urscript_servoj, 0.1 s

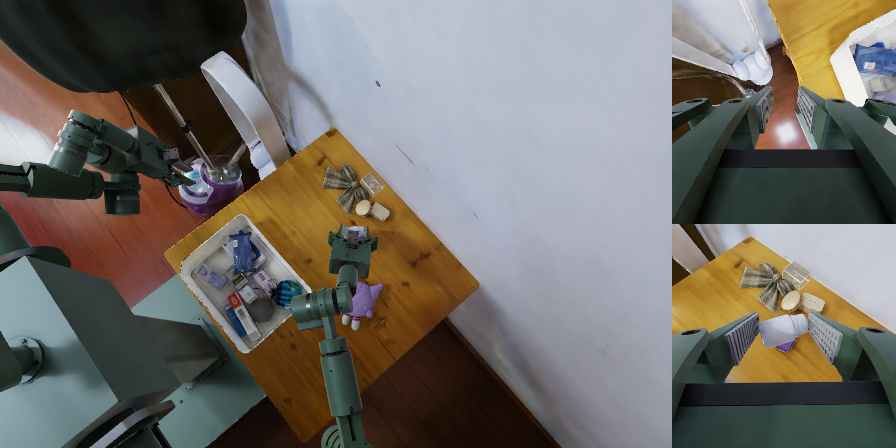R joints 164 -78 14 77 57 -59 -157, 629 -98 113, 48 42 -77, 68 -74 2, 59. L joints -124 -99 127 -138 -23 154 -36, 370 293 171, 24 -11 -97, -42 -91 0, 31. Camera 391 -299 1239, 18 21 -96, 77 -64 0
servoj([2.8652, -1.3631, 0.2365, 1.3461, 0.9997, -1.0301, -2.7436]) # right
rq_move(79) # right
servoj([-2.1629, -1.7318, 2.2245, -2.4129, -0.4059, 2.6850, -0.6204]) # left
rq_move(161) # left

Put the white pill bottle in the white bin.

servoj([2.8124, -1.3890, 0.3320, 1.5019, 0.9484, -1.2109, -2.7344]) # right
rq_move(96) # right
rq_move(155) # left
